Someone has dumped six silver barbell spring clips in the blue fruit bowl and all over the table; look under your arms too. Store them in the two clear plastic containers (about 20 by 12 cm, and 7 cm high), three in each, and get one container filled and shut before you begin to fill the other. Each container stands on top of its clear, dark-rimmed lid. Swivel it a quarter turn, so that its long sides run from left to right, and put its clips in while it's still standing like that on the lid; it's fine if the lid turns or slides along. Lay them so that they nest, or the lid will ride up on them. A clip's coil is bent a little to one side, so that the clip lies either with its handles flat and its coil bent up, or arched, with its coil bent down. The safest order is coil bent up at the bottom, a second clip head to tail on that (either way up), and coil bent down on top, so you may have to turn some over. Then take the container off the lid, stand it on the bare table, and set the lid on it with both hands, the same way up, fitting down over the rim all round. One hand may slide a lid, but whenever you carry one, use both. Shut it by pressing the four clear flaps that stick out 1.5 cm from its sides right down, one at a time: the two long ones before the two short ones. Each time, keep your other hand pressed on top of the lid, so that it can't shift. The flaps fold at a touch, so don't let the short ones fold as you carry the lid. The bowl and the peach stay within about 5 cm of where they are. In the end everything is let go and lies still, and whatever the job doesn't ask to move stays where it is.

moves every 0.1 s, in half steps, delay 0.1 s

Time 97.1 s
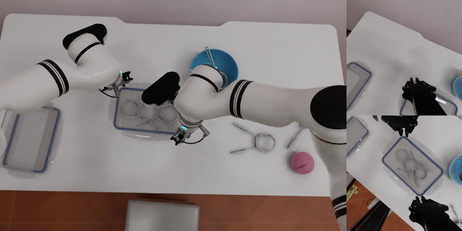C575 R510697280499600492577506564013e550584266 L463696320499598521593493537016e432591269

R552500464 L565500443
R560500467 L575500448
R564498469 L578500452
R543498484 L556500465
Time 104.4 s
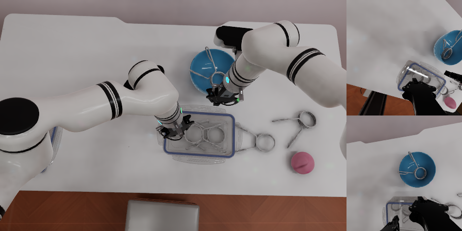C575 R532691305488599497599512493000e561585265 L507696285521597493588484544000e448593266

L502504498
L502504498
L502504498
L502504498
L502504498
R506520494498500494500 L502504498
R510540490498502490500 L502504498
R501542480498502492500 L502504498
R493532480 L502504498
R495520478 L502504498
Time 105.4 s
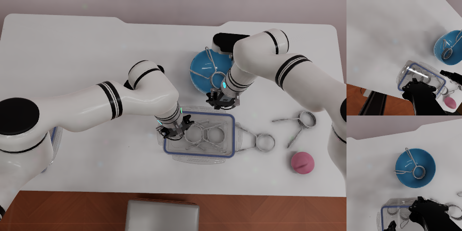C575 R533697304493600496599506491000e559587265 L507696285521597493588484544000e448593266

R497512474 L502504498
R501504484 L502504496
R501504488 L500504498
R502494508
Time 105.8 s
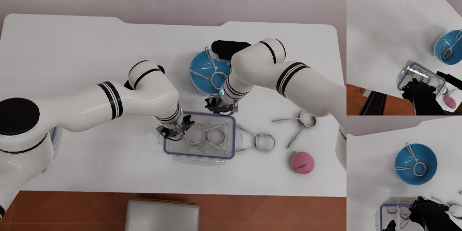C575 R533699301493600497599506492000e561587264 L507696285521597493588484544000e448593266

R501486524
R494464500502500502500
R488448461504500504500
R503464442506498504500
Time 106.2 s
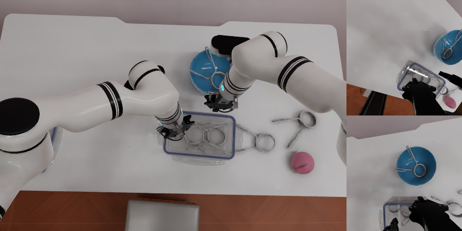C575 R531694300492600496599507491000e562585265 L507696285521597493588484544000e448593266

R511486442510500502500
R503500434510498502500
R499498438510498504500e549490480
R497498436510498504500e545498478
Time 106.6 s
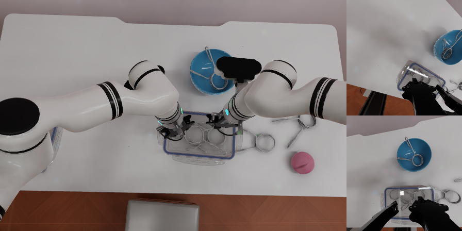C575 R531692287490599502599510491000e575577263 L507696285521597493588484544000e448593266

R497502434508498502500
R495502434508496504500
R493500434510498504500
R497500432510498504500
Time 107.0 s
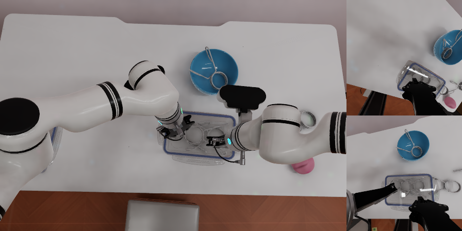C575 R530692274488599508599513491000e582578258 L507696285521597493588484544000e448593266

R497514438508496504500
R499530444506498502500
R495536470
R492536494
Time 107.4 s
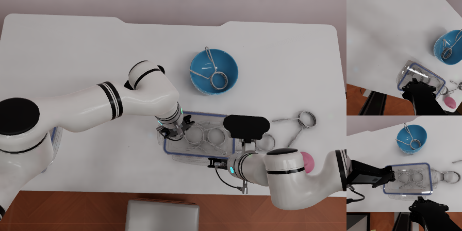C575 R531695263486598513599515493000e587584253 L507696285521597493588484544000e448593266

R497524518
R497514520
R495504514
R496500508 L498504498
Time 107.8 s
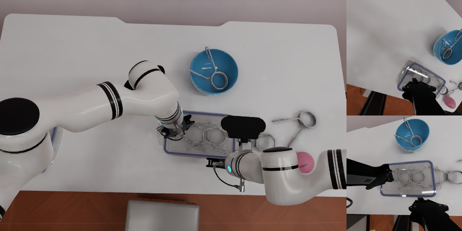C575 R531700264486598513599515493000e586587253 L507696285522597493588484544000e448593266

R494488490 L498504496
R493476476 L498504496
R512462499 L498504496
R533452530498500498500 L498504496
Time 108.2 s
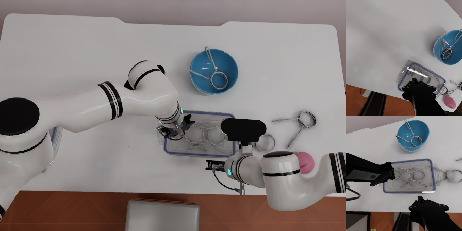C575 R530697262485598512599516494000e587585253 L507696285522597493588484544000e448593266

R549466554498502496500 L498504496
R549486556496502498500 L498504496
R552498551496504496500 L498504496
R550498550496504498500 L498504496
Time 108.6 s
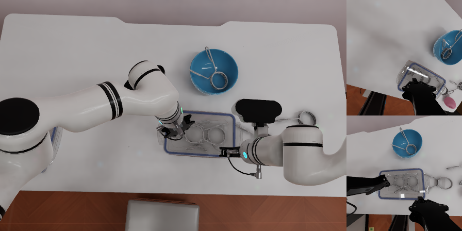C575 R539692271488599510599513494000e589574255 L507696285522597493588484544000e448593266

R550500550494502498500 L498504496
R548498550496504498500e492476508 L498504496
R524520533 L498504496
R511542519 L498504496
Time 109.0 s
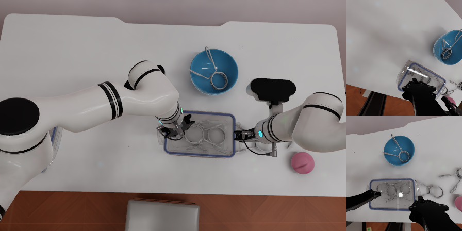C575 R549693280490599507599510494000e588570256 L507696285522597493588484544000e448593266

R490540500 L498504496
R476526495 L498504496
R468514498 L498504496
R468510500 L498504496
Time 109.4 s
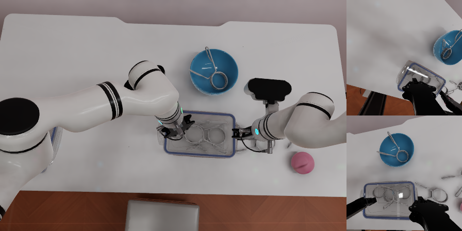C575 R548699282490599507599511492000e586575257 L507696285522597493588484544000e448593266

R480504501 L498504496
R482500499 L498504496
R498492498 L500504496
R516486497 L500504496
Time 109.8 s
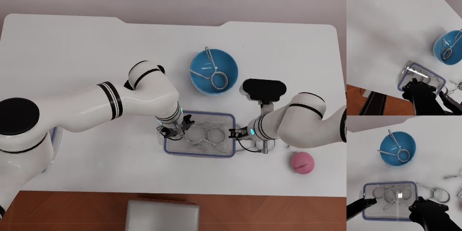C575 R548699282491599506599509493000e584575258 L507696285521597493588484544000e448593266

R506464500500508504500 L500504496
R490444502498518504500 L500504496
R466458506498524508500 L498504496
R466484506498532508500 L500504496
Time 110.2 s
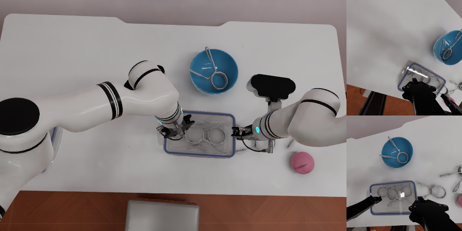C575 R546692281488599506598513484000e587571257 L507696285521597493588484544000e448593266

R462498500496534510500 L500504496
R454500500493532512500 L500504496
R454502500493532512500 L500504496
R460502498494530510500 L500504496
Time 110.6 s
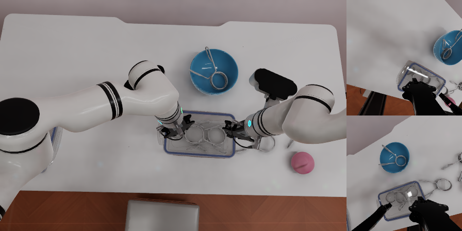C575 R539691282483598506590518460000e586571258 L507696285521597493588484544000e448593266

R472502497496518506500e500518498 L498504496
R482510499498510504500e502522496 L498504496
R490518496498508504500 L500504496
R490518496498508504500 L500504496
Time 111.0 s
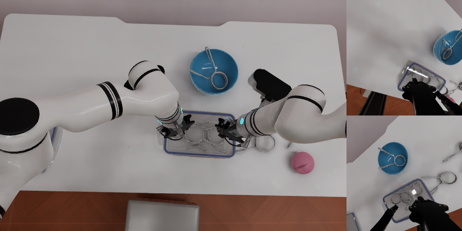C575 R535692282480598506583520448000e585574258 L507696285521597493588484544000e448593266

R488514499498506504500 L500504496
R488514499498506502500 L498504496
R492514498 L498504496
R494516498 L500504496
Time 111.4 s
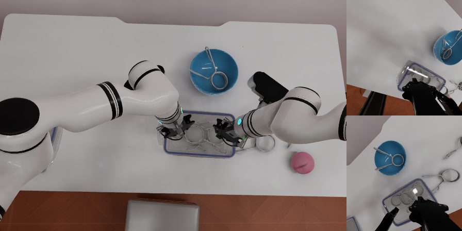C575 R533695282479598506580520444000e584577257 L507696285521597493588484544000e448593266

R498512498 L500504496
R496506498 L498504496
R496504498 L498504496
R496504498 L500504496
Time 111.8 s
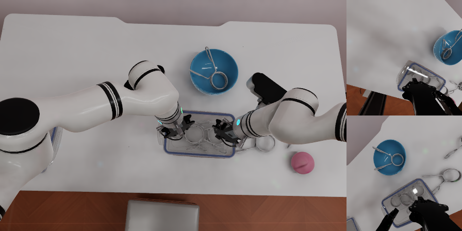C575 R533696283479598506580520444000e584578258 L507696285521597493588484544000e447593266

R496504498 L500504496
R496504498 L498504496
R496504498 L498504496
R496504498 L500504496
R496504498 L500504496
R496504498 L488484497502510502500
R496504498 L478464497504520502500
R496504498 L456472506508538504500
R496504498 L437492511512552509500
R496504498 L428502508510552508500
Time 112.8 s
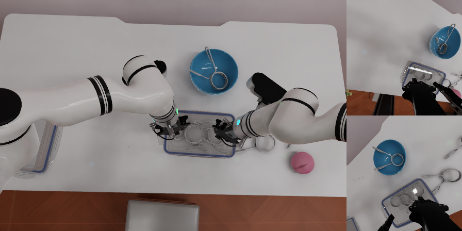C575 R533696283479598506580520444000e584578258 L501692285518598493596485523000e443590268

R496504498 L432504507508552508500
R496504498 L454524506506532506500
R496504498 L480544501502514502500
R496504498 L504540496
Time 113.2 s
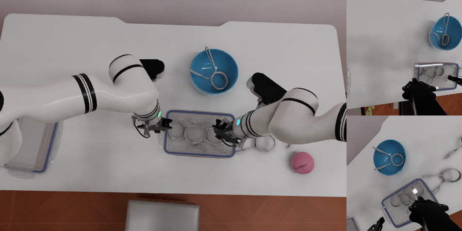C575 R533696283479598506580520444000e584578258 L490695286511599494599489493000e439589269

R496504498 L518526493
R496504498 L530514493
R496504498 L532508494
R496504498 L522504495
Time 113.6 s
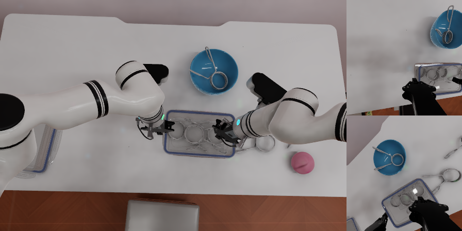C575 R533696283479598506580520444000e584578258 L492700286510599494599490492000e443593267

R498504496 L516502495
R498504496 L506496494
R498504496 L496492496
R498504498 L488490497
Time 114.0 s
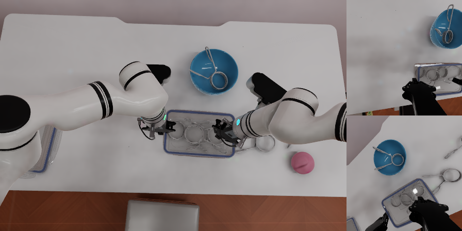C575 R533696283479598506580520444000e584578258 L493700286510599494599490491000e444593267

R498504498 L480492501
R498504496 L486496503
R498504496 L494500502
R498504496
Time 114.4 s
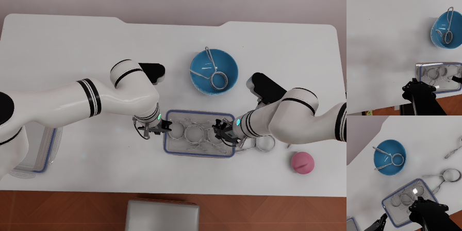C575 R533696283479598506580520444000e584578258 L490698286511599494599489491000e439591268

R498504498
R498504496
R498504496
R498504496
R498504496
R502474498502492498514 L482472501500500502514
R506444498504486496505 L466444502502502502506
R520454507509462488500 L420454508504504502505
R530482509511442481500 L383480508
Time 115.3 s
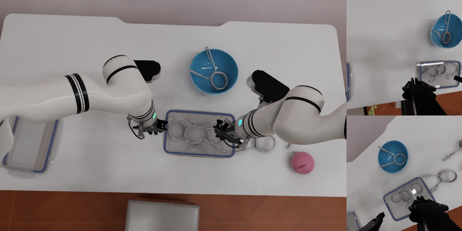C575 R534690282481598506586519453004e584573258 L486692285510599494599489490007e433588269

R530496503509436478507 L361496509502500506500
R526498503507434478508 L367494508
R526500501505434478508 L370492506504502504506
R526500501503432476500 L366494505504500504506
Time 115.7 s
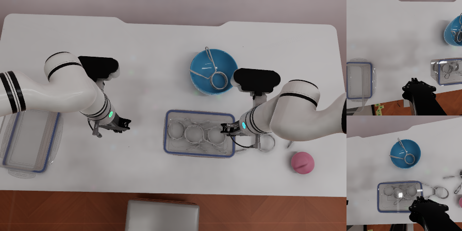C575 R541689283494600506600506498007e581569261 L460690287507600495599492488006e412584267

R526498501499432476505 L368494506502500504507e408488455
R524498501497432478500e475500511 L366494505502500504500e416488450
R526500503495436478506e477504511 L366494502502500504505
R528502501493436478500 L368494504502500504500
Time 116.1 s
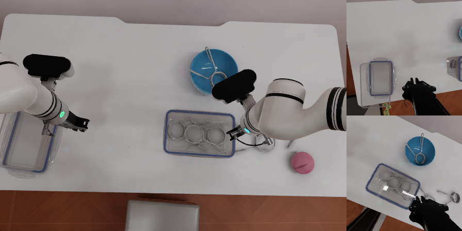C575 R547689283508599506588490547012e575568264 L434689287505600497599495485014e395580259

R526500501491434478506 L370494506504498504505
R526500499489434477500 L366494505504498504500
R526500501485436477506 L366494503502498504505
R526500501483436477500 L368492506502498504500
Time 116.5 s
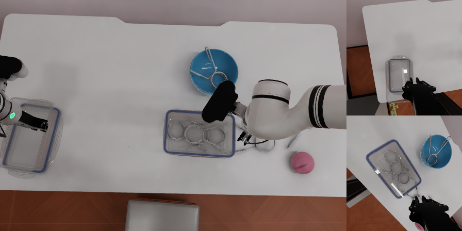C575 R554688284522597506552483583019e569568266 L408688288502600498598497482019e384576250

R528508501481438479505 L370494504502498504505
R530516499479438479500 L368494504504498504500
R540546500477438479500 L420496500
R548574498475438479500 L472498499
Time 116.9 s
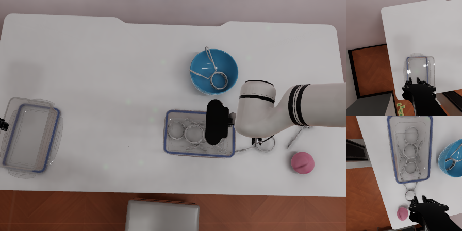C575 R561691285535593506506491599024e563571267 L383687289499600500598501481024e379575243

R528554493485466489500 L506500502
R500522490494492500500
R494504500
R498504498
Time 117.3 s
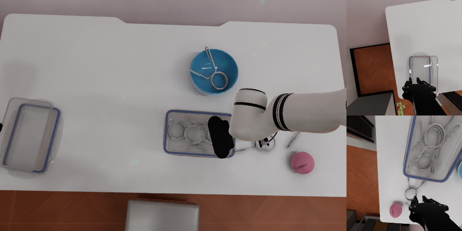C575 R567699285540591506484501599024e560578267 L382687289499600500598501482024e379575243

R496502498
R496502498
R496502498
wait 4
L500520500
L500534500
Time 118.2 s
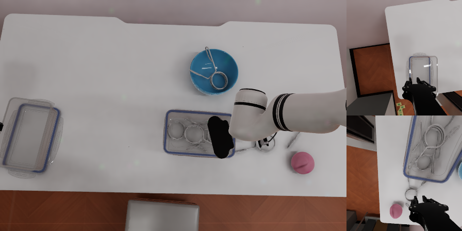C575 R566699285540592505484501599024e560578267 L382687289500600501598501482024e379575243

L502538498
L500524496
L498520498498498500500
L496520498
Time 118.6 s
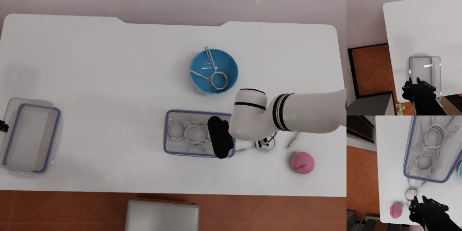C575 R566699285540592505484501599024e560578267 L382693289500600500598500482024e381579244

L500518498
L502516498
L500516500
L498518498
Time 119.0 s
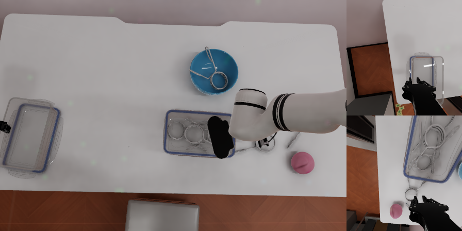C575 R566699285540592505484501599024e560578267 L382696289500600500598500483024e382582245

L498518498
L498512498
L498504498500500500477
L496502500500500500477
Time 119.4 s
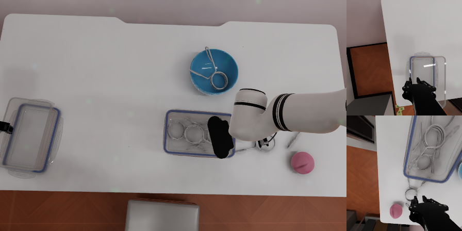C575 R566699285540592505484501599024e560578267 L383698289500600500598500483019e383584245

L496500500500500500487
hold
hold
hold
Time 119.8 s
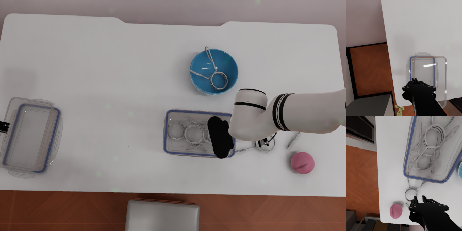C575 R566699285540592505484501599024e560578267 L382698289500600500598500483002e383584245

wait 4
L528500499500518500499
L558500499500534500499
L580500502500542498499
L580500502500542498499
L580502502500542498499
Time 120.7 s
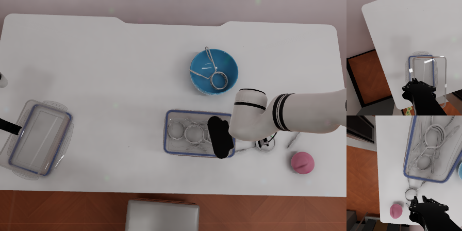C575 R566699285540592505484501599024e560578267 L392698289499600500592500461002e384583247

L584502500500542498499
L584500500500540498499
L584500498500538498499
L582502496500538498499
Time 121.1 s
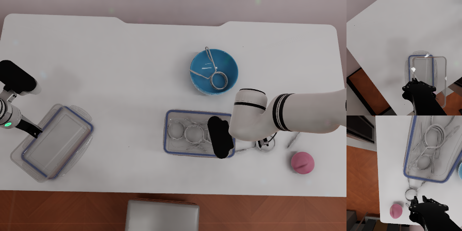C575 R566699285540592505484501599024e560578267 L407698289499600500577501437002e387583251

L582502494500540498499
L582502492500540498499
L583500490498538500499
L583500490498536500499
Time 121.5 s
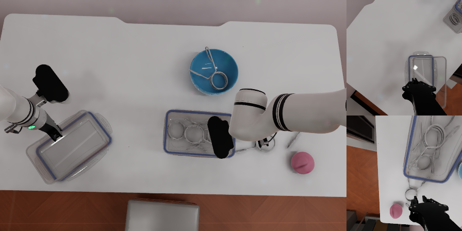C575 R566699285540592505484501599024e560578267 L421698288499600501558501419002e392584255

L583500490500538498499e537518522
L581502488500538498499e537518520
L583502486498536498499
L583500486498536498499
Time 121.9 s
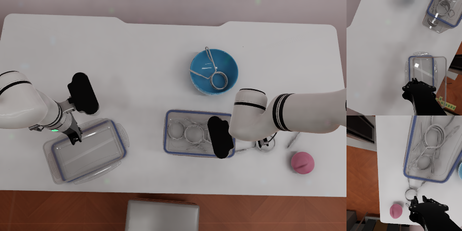C575 R566699285540592505484501599024e560578267 L436699286499600501535501406002e399586260

L583500486500536498499
L581500484500536500499
L581500482498536500499
L579500482498536498499
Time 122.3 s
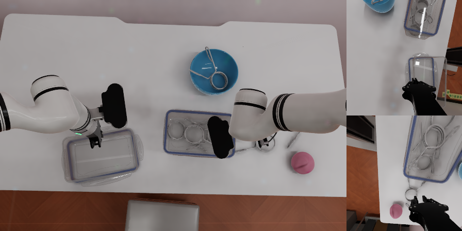C575 R566699285540592505484501599024e560578267 L451698284499600500511501401002e409588265

L577502482500534498499
L551502486500520500519
L522500493500508500519
L502500498500502500515
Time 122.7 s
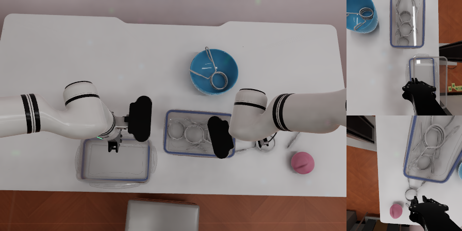C575 R566699285540592505484501599024e560578267 L463699281500600500493500400012e417589267

hold
hold
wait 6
R510520502 L498464500
R518540503 L496430500
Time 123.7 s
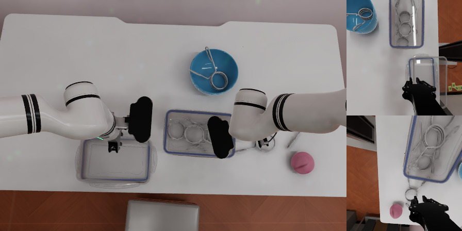C575 R566700285540592506484501599024e560579267 L463698281500600500492500400021e416588267

R524550501 L452434504500484500500
R522552501 L406454501500470502500
R516538499 L372472498500464504500
R510526496 L372478494500462502500
